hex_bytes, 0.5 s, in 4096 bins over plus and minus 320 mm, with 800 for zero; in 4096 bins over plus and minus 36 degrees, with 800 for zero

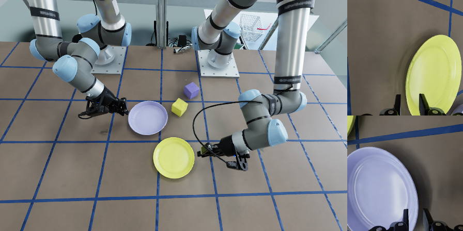R -197 637 380, 42 91 1, -91 42 -2, 22. L 162 647 189, -62 79 -2, -78 -62 -2, 26. Camera 708, 5 86 50, 100 -6 0

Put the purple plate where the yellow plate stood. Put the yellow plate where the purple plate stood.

80E81989A800800800BEF8017EA892800800800B3F
